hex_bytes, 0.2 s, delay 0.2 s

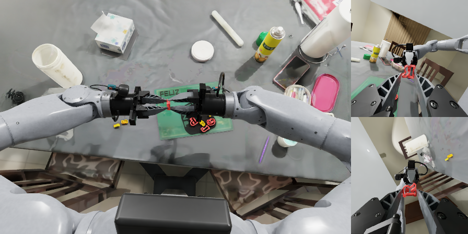R -11 580 212, -100 1 0, 0 91 -40, 30. L -32 590 209, 100 0 1, 1 -42 -91, 29. Camera 825, 0 96 28, 100 0 0

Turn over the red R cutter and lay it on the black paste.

800800800800800800B60800800800800800800803
